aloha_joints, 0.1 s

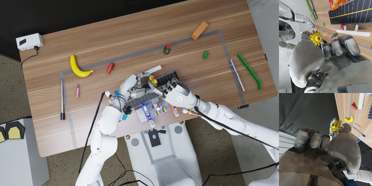R joints -49 -59 -24 -140 -63 -3 7, 498 -12 337, 76 23 -61, -47 -46 -76, 69, tips -71 -126 231, -69 -208 231, -28 -145 132, -7 -147 129, 13 -153 122. L joints 33 39 16 -130 -23 61 -27, 510 1 317, -28 -85 -45, 85 1 -53, 49, tips -71 139 219, -74 204 221, -33 152 123, -12 154 120, 8 159 113. Camera 404 98 1133, 10 -3 -99, -28 -96 0
[0.580, 0.675, 0.276, -2.277, -0.405, 1.064, -0.464, 0.51, -0.071, 0.139, 0.219, -0.074, 0.204, 0.221, -0.033, 0.152, 0.123, -0.012, 0.154, 0.120, 0.008, 0.159, 0.113, -0.858, -1.037, -0.412, -2.447, -1.105, -0.058, 0.114, 0.73, -0.071, -0.126, 0.231, -0.069, -0.208, 0.231, -0.028, -0.145, 0.132, -0.007, -0.147, 0.129, 0.013, -0.153, 0.122]

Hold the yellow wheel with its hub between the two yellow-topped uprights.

[0.580, 0.675, 0.276, -2.277, -0.405, 1.064, -0.464, 0.39, -0.071, 0.139, 0.219, -0.074, 0.204, 0.221, -0.033, 0.152, 0.123, -0.012, 0.154, 0.120, 0.008, 0.159, 0.113, -0.856, -0.985, -0.454, -2.416, -1.133, -0.085, 0.112, 0.75, -0.071, -0.126, 0.231, -0.069, -0.208, 0.231, -0.028, -0.145, 0.132, -0.007, -0.147, 0.129, 0.013, -0.153, 0.122]
